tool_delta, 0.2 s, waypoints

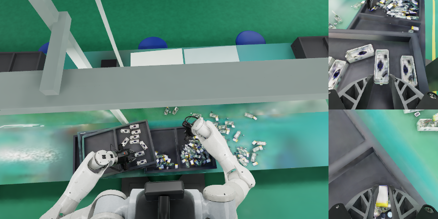R 149 1258 337, -30 94 18, 52 0 86, 17. L -177 1165 169, 61 77 19, 30 0 -96, 22. Camera 1315, 0 93 37, 100 0 0

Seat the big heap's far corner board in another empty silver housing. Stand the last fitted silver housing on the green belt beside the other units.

R503501492500500500485 L525499501493500509483
